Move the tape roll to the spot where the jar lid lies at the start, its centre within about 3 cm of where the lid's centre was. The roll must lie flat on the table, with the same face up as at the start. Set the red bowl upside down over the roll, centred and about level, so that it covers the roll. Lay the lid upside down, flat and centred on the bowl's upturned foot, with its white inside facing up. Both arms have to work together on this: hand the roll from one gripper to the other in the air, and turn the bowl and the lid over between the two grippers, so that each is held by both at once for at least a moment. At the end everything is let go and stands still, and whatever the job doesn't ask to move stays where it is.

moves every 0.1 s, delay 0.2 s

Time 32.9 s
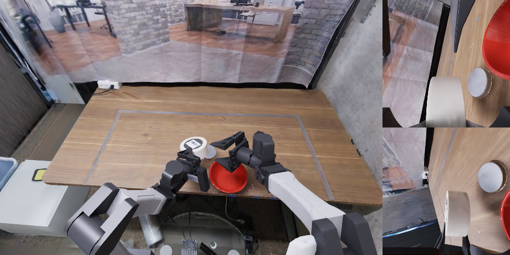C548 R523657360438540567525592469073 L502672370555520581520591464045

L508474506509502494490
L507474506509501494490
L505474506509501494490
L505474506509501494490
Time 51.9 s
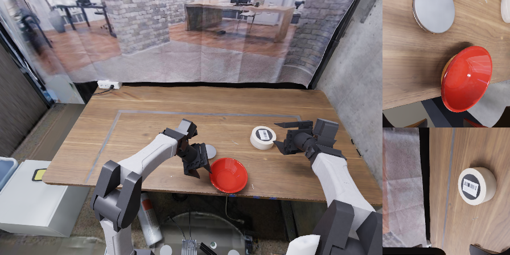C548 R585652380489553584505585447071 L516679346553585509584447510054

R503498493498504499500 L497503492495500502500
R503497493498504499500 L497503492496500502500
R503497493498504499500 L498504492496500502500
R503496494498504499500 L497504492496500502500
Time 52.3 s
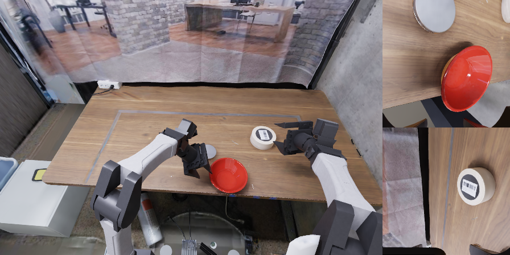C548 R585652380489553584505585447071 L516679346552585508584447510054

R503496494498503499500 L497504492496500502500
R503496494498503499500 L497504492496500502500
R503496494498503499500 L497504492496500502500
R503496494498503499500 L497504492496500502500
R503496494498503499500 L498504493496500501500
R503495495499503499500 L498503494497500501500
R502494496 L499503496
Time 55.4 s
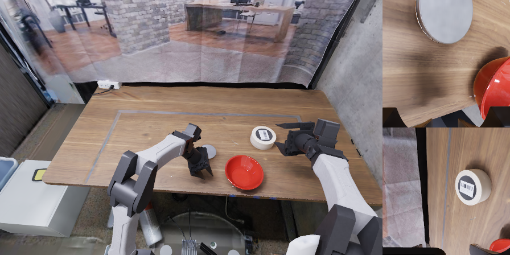C548 R586651378492555583504584445071 L521692351551586504585449514038

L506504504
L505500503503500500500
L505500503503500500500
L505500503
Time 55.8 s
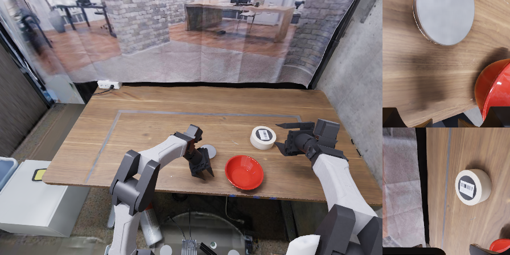C548 R586651378492555583504584445071 L521694351551586504585449515038

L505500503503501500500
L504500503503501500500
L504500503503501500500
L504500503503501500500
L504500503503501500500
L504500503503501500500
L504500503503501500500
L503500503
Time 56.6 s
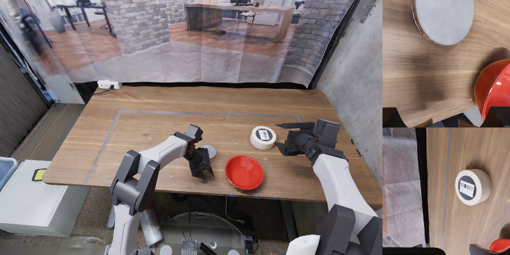C548 R586651378492555583504584445071 L522694351551586504585449514038

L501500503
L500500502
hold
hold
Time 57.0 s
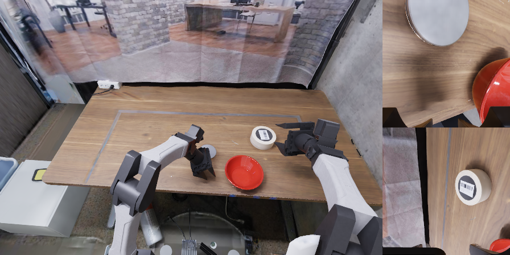C548 R586651378492555583504584445071 L523694351551586505585449513038

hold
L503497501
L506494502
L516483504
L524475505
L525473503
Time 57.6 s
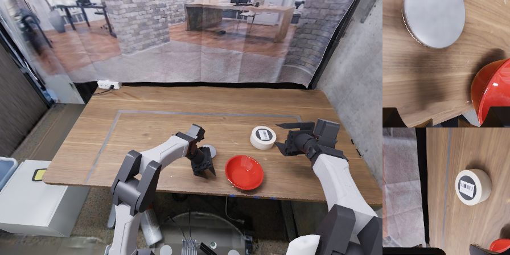C548 R586651378492555583504584445071 L525692353551585507585448511038

L522476500496498501500
L511489495494498502500
L503500494493497503500
L501514493493497504500
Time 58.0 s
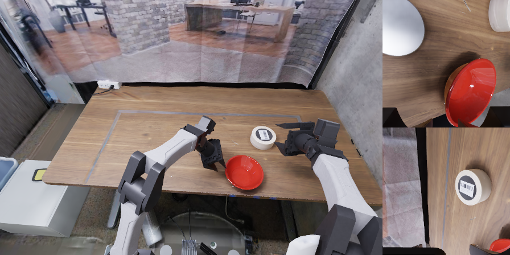C548 R586651378492555583504584445071 L535683356554583510583445508038

L503520494494498504500
L504516495495498503500
L506514497497499502500
L506511500
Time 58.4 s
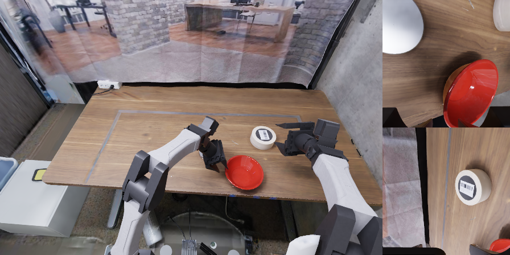C548 R586651378492555583504584445071 L536687355551586506585448511038

L506510502
L506509503
L506509502
L505507502
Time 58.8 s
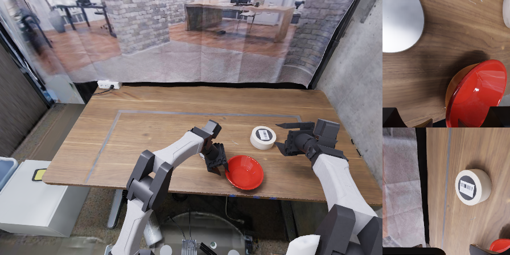C548 R586651378492555583504584445071 L538691354550586505585449512038

L505507502
L505508501
L504507501
L503505501
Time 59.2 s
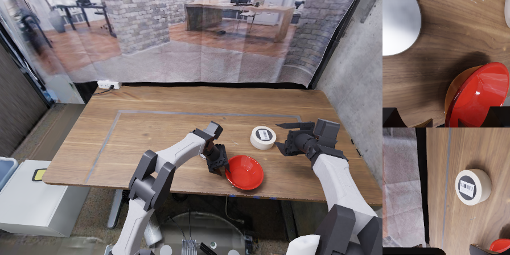C548 R586651378492555583504584445071 L539693355551586506585449511038

L502503501
hold
hold
hold
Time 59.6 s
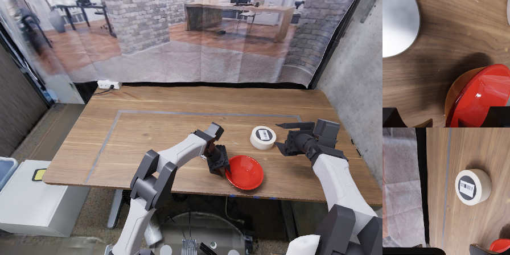C548 R586651378492555583504584445071 L540694355550586506585449512038

hold
L500500500500499499461
L500500500500499499461
L500500500500499500476
L499500498499500500493
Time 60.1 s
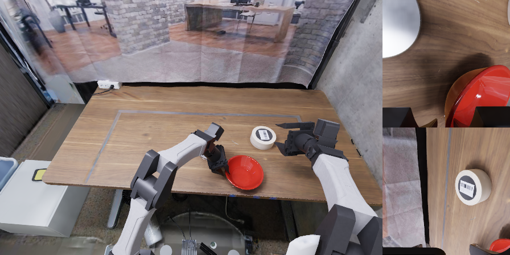C548 R586651378492555583504584445071 L540694355551586506585449513007

L498500497499500500493
L498500497499500500493
L499500497
L498500497
L497494497
L496488497
L494474497
L492461497
L491454501504501499493
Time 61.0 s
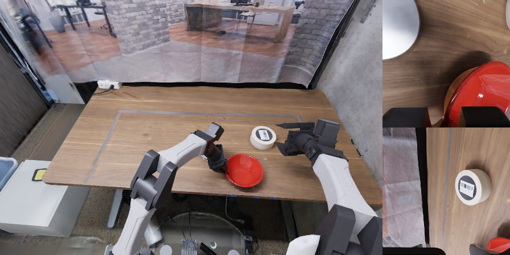C548 R586651378492555583504584445071 L540693355550586506585449513007

L490452503509503498493
L490457507515504497493
L492460512521505496493
L493464518526506495493
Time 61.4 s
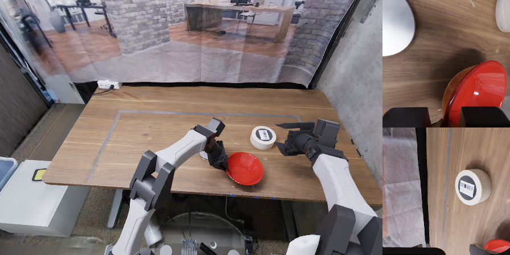C548 R586651378492555583504584445071 L540686356550586509586449510007

L494470522529506495493
L495473526531506496493
L495473529533506496493
L495470530534505496493
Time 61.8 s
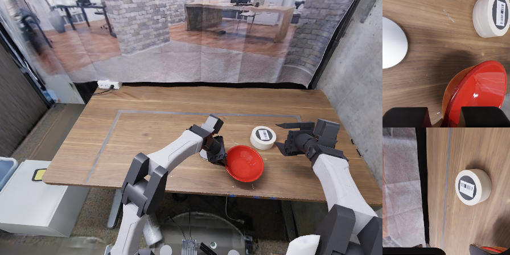C548 R586651378492555583504584445071 L539682360553581523584446495007

L496466529534504496493
L495463530535504496493
L495461530536503497493
R493499500500500500478 L493460528535502497493
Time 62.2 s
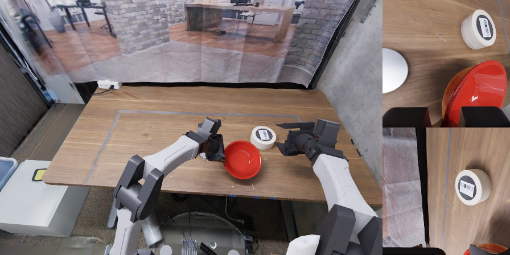C548 R586651378492555583504584445071 L537681366555573540583449478007

R486497501499500500478 L492460527535502498493
R473494500499500500488 L490460525534501498493
R465492500498501500509 L490460523533500499493
R470491500 L491461519529500498493
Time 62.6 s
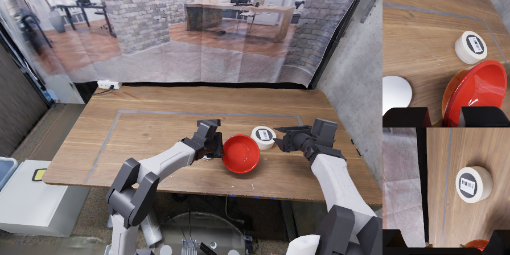C548 R581651378490555583505583445053 L536678373557560556582457463007

R471491498498504500500 L490460517528499499493
R472492497498505500500 L488459516528499499493
R470493496498505500500 L487460514527498499493
R467491494498505500500 L485460512527497499493
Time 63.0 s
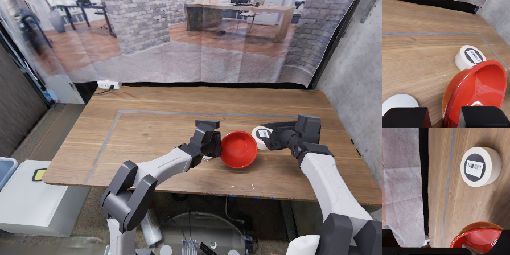C548 R568647378489556582507583445049 L533676377556548567583466455007

R468490493498505500500 L485460511526497499493
R471490493499506500500 L484461510525497499493
R472490490499506500500 L483460508526496499493
R472490488499506500500 L480460506527495500493
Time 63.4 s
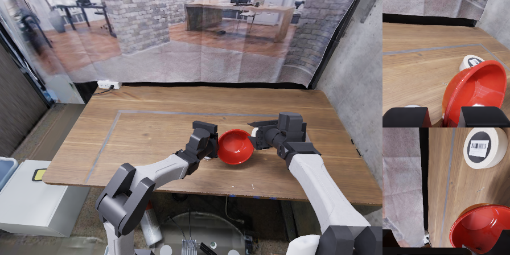C548 R554644376488556582508583444049 L530674379554537576584476452007

R474490488499506500500 L479460505527495500493
R478490489500506500500 L480460505525495500493
R484492491500506500500 L482461504523495499493
R489495492500506500500 L484462503520496499493
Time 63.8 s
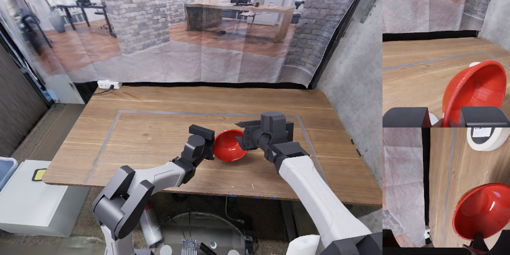C548 R542640372488556582508583445049 L525673380550525583586487452007

R492496494500505500500 L485464502518496499493
R495497495500505500500 L486465501516497499493
R497497497500504500500 L488467500514497498493
R498497497500504500500 L488469499513497498493
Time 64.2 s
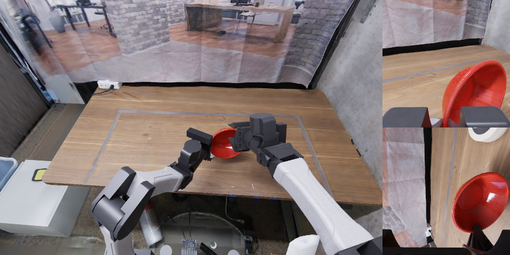C548 R536638370490555583507583445049 L522671380547516586588493453007

R498497497500503500500 L489471499512497498493
R497496497 L488473498512497499493
R496496497 L488474498512498499493
R497496498 L489474497511498499493
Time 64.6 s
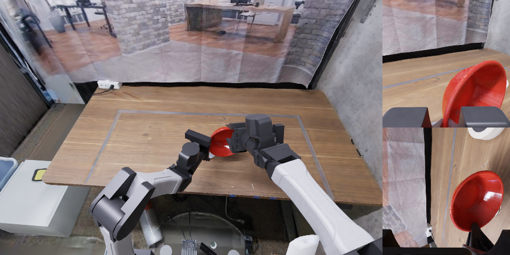C548 R534637368491555583507583445049 L520670381545512588589496455007

R499498499 L491474498510498498493
R502500500 L492473499509499498493
R504501500 L493474499508499498493
R504501501 L494475498507499498493
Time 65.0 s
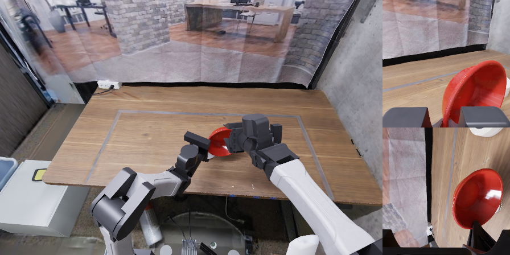C548 R532636368491555583506583445049 L519670381544509589590499455007

R503500501 L494476498507499498493
R503501501 L494476498507499498493
R503501501 L494476498507500498493
R503501501 L494477497506500498493
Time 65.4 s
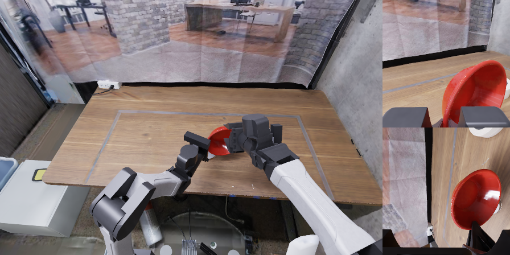C548 R533636368491555583506583445049 L519669381544509589590499456007

R503501501 L494477497506500498493
R503501501 L495477497506500498493
R502501501 L495477497506500498493
R502501500 L494477497506500498493
L494477497506500498493
L495477497506500498493
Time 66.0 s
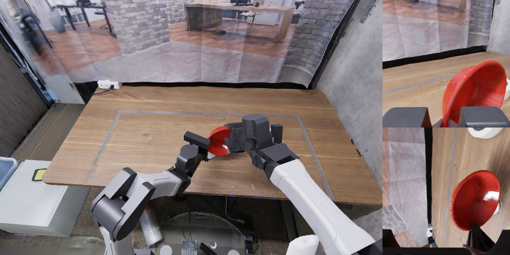C548 R533636368492555583506583445049 L519669381544509589590499456007

L495478497506500498493
L495478497506500498493
L494478497506500498493
L494478497506500498493
L494478497506500498493
L495478497506500498493
L495478497506500498493
L496479498506500498493
L496483499505500498493
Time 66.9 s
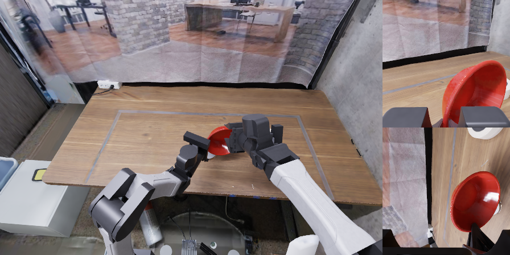C548 R533636368492555583505583445049 L519668380544507589590499456007

L496486499504500498493
L497486499504500499493
L497487498504500499493
R502506511498500500500 L498487498504500499493
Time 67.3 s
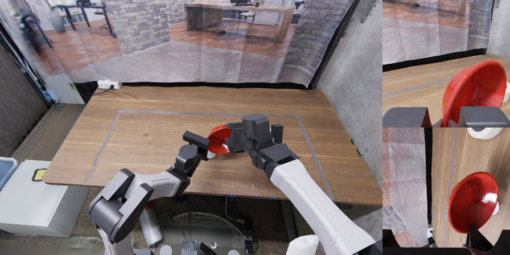C548 R533636368492555583505583445049 L519667380544506590590500456007

R503511523496499499500 L497487499504500498493
R502514530495498499494 L496487499504500498493
R501518532494497499494 L496487499503500499493
R498519525494496498500 L497488498503500499493
R496513515496495499500 L497488498503500499493
R494511513498495499500 L497488498503500499493
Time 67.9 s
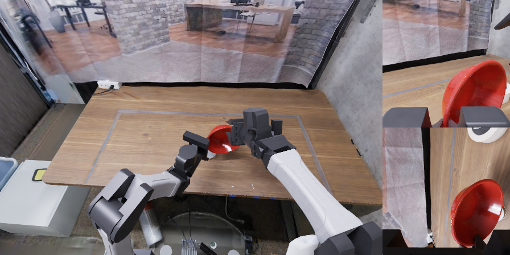C548 R536639376494559581504581441044 L519666380544506590590499456007

R495511512498496499500 L497488498503500499493
R495512514499497499500 L497488498503500499493
R495510512499497499500 L497489499503500499493
R495509512500497499493 L498492499
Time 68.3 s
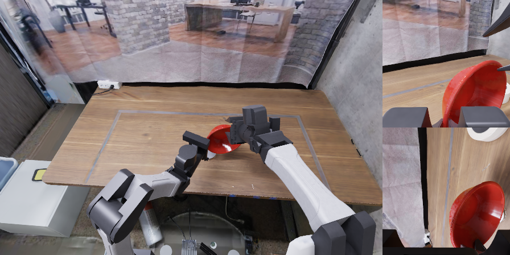C548 R535641379493560579505580440044 L519665380544505590590499456007

R495507513501497499493 L499496500
R495507515
R495507516
R496505514
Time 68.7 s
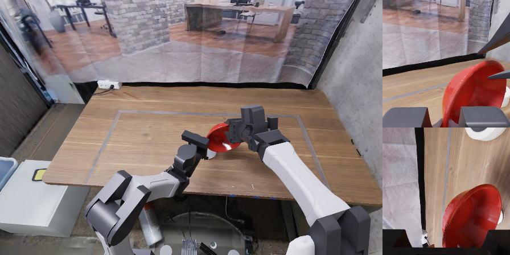C548 R535644380493562578506579439038 L518663380544503590590499456007

R496503512502498500495
R496501510
R496501510
R496502509
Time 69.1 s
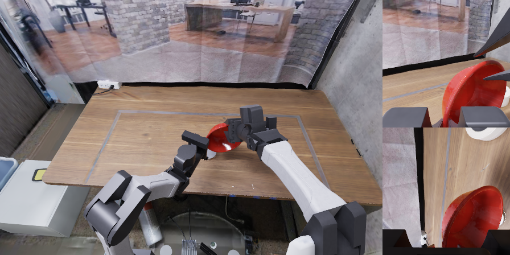C548 R535645381493562578506579439031 L518664380544503590590500456007

R496502509
R496502509
R497502509
R497503509
R497503509
R496503509
R496503509
R497503509
R497503509501498500467
R497503509501498500467
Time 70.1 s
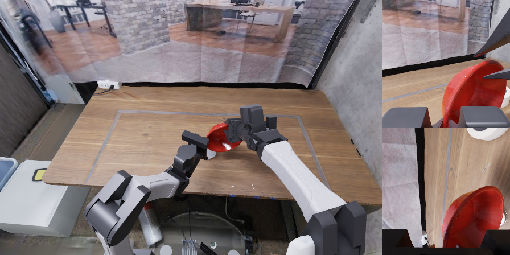C548 R535644381493561579506579439032 L518663380544503590590500456007

R496503509501498500480
R496503509501498500494
R496503509501498500494
R496503509501498500494
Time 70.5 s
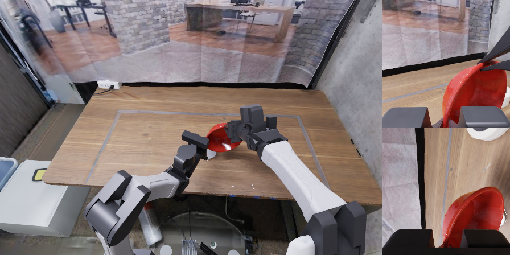C548 R535644381493561579506579439006 L518663380544503590590500456007

R496503509
R497502508
R499501505 L503500499
R501501503 L503499499
R502501503 L504499498
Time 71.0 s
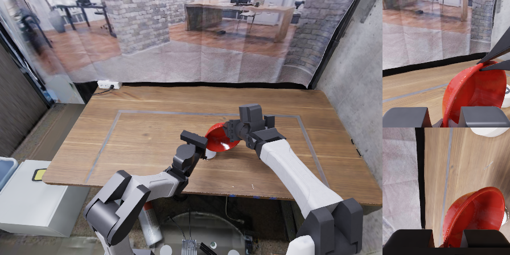C548 R533645383490561579507579439006 L516664381542503590591500458007

R501501503 L504499498
R502501503 L504499498
R502501503 L504499498
R502501503 L504499498
R502501503 L504499498
R502501503 L504499498
R502501503 L504499499
R502501502 L504499498
R502501502 L504499498
R502501502 L504499498
R502501502 L504499498
R501501502 L504499498
R502501502 L504499498
R502501501 L504499499
L504499498
L504500498
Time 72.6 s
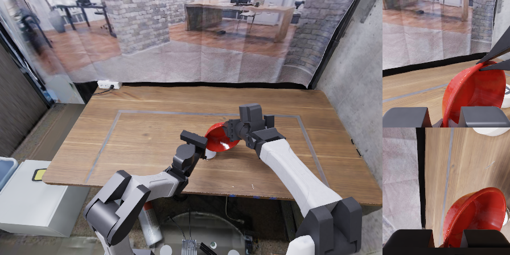C548 R533645383490561579507579440006 L516664381542503591591500458007

L504499499
L504499499
L504500499
L504499499
L504499499500501500537
L504499499500501500537
L503500499500501500532
R498500498 L500503501499500500511
R495499496 L498507502
R495499496 L497509502497499501500
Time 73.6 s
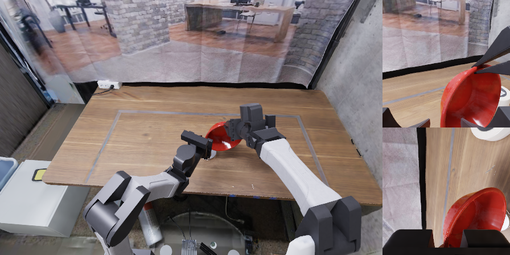C548 R535645384493560579507580440006 L518661380544500590590500456044

R495500496 L497509502497499502500
R496500496 L497510502497499502500
R496500496 L496510500497499502500
R496499496 L495510498497499502500
R496500496 L489510484497499502500
R497500497 L483511471497499502500
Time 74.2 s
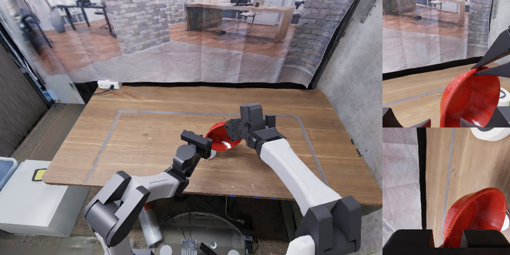C548 R535645384493560579507580440006 L518660380544499590590499456044

R497500497 L481513466496499502500
R496500497 L483511470496498502500
R496500502 L491517489492497503500
R497499508 L498525503488496505500
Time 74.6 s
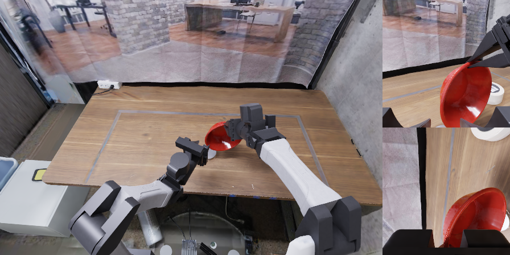C548 R535645384493560579507580440006 L514660371546499589589499454044

R504499519502499501494 L503539516480495507500
R511495528506499502494 L506548522475494509500
R524488528513500503494 L506555521471493511500
R532483526518500503494 L501563515469492513500
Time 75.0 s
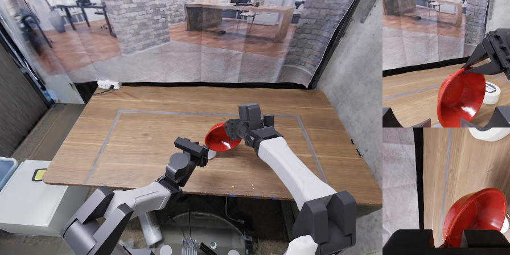C548 R537650388494562578507579439006 L516659372545504589589496455044

R529482520520499503494 L497564509470493513500
R529484515521498502494 L495563505471493513500
R528477514523497502494 L493561503471492514500
R528470514525497503494 L492557502472492513500
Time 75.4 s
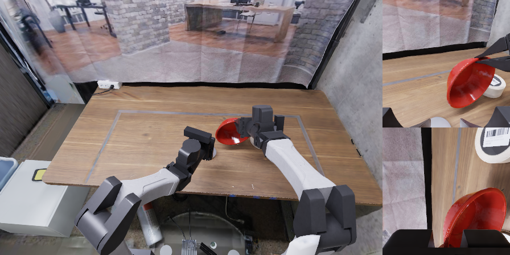C548 R551653396498552585503585448006 L520666377542523588591493459044

R530466515527497503494 L490555500473492514500
R531466515528497502494 L489554497473491514500
R529469515527497502494 L487554495473491514500
R528475515525497501494 L485552492473491514500
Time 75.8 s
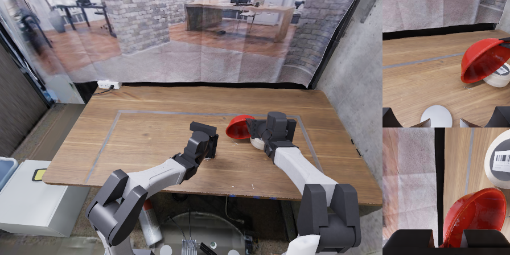C548 R564651400500535594500594465006 L521672379536541584593492464044

R529482516524497501494 L483550489473491515500
R528486514522497501494 L482548488474491515500
R529487513523497501494 L482544487477492514500
R530486512524497500494 L481541486480493513500
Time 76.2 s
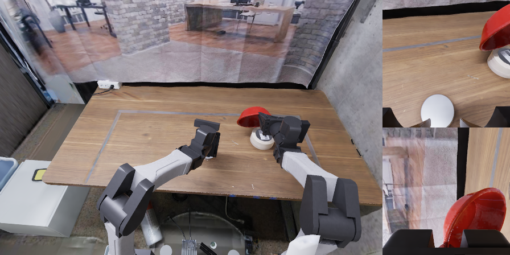C548 R578649405503515599499599485006 L521678380528556578595493470044

R526483510523497501494 L482538486483494512500
R520493506520497501494 L484534489486495511500
R515501503519497501494 L486530491489496509500
R505510498515496501494 L487527493491497508500
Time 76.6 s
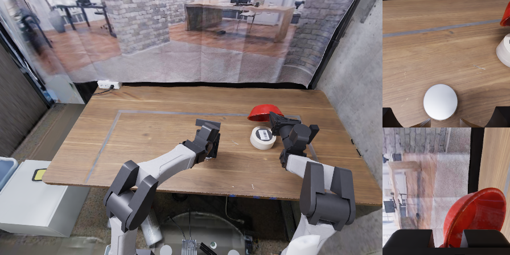C548 R591653408506499600499600501006 L520681378522566572597495474044

R498520494511495500494 L488525494492497508500
R492519492507495500494 L489524495492497507500
R491517492506495500494 L489524495492497507500
R492513492506496500494 L489524496493497507500
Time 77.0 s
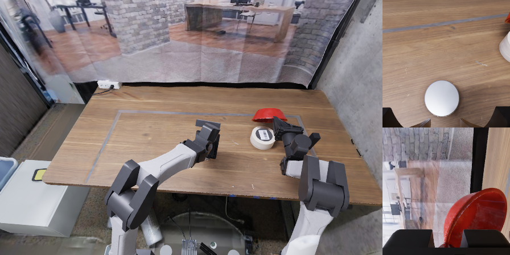C548 R594663408506491599499600509006 L519682377521567571597496475044

R493511493506497500494 L489523496493497507500
R494510494504497501494 L489523496493497507500
R494504496503497501494 L490523496493497507500
R495502496503497501494 L490523496493498507500
